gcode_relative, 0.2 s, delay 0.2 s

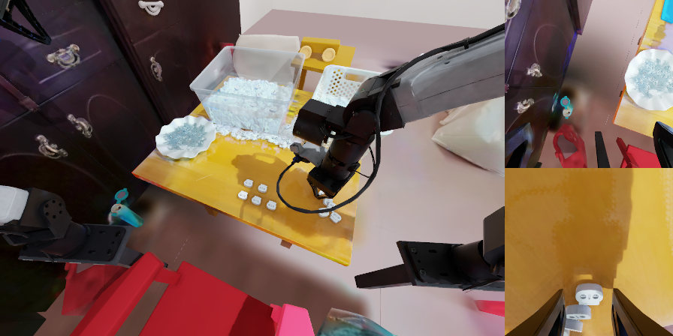R 154 -154 22, 0 0 -100, 73 -69 0, 40. L 277 450 313, 45 1 -89, 0 -100 -1, 98. Camera -80 -1 425, 59 6 -81, 6 -100 -2

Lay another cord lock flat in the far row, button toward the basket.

T1 G91 G1 X-0.2 Y-0.3 Z0.0 A0.2 B0.1 C-0.5 S40.6
